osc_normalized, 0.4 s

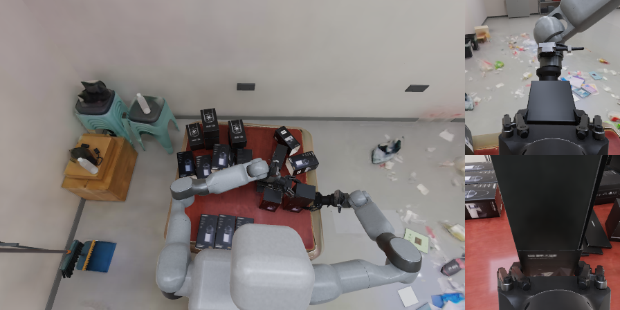R 414 -356 114, 12 74 -66, 99 -16 0, 74. L 418 -314 273, -13 -87 -48, -99 16 -2, 67. Camera 10 46 1368, 48 0 -88, 5 -100 2

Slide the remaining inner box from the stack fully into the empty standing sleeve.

[0.001, -0.002, 0.000, 0.001, -0.001, -0.006, 0.26, 0.003, -0.004, -0.379, 0.005, -0.002, 0.000, 0.41]
